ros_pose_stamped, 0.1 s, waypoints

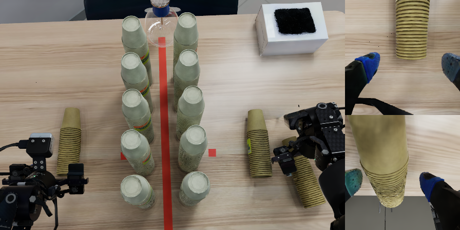R 237 -327 36, -31 -15 -94, 19 -98 9, 71. L 256 234 75, 43 -1 -90, -4 -100 -1, 77. Camera 131 -12 818, 31 -2 -95, -5 -100 0
right_pose: {position: {x: 0.2370, y: -0.3273, z: 0.0356}, orientation: {x: 0.981, y: 0.088, z: -0.163, w: 0.062}}
right_gripper: {position: 0.0707}
left_pose: {position: {x: 0.2564, y: 0.2337, z: 0.0745}, orientation: {x: 0.976, y: -0.020, z: 0.219, w: 0.001}}
left_gripper: {position: 0.0770}

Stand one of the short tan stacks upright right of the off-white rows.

right_pose: {position: {x: 0.2321, y: -0.3265, z: 0.0255}, orientation: {x: 0.979, y: 0.095, z: -0.171, w: 0.059}}
right_gripper: {position: 0.0390}
left_pose: {position: {x: 0.2558, y: 0.2336, z: 0.0739}, orientation: {x: 0.976, y: -0.020, z: 0.219, w: 0.002}}
left_gripper: {position: 0.0784}
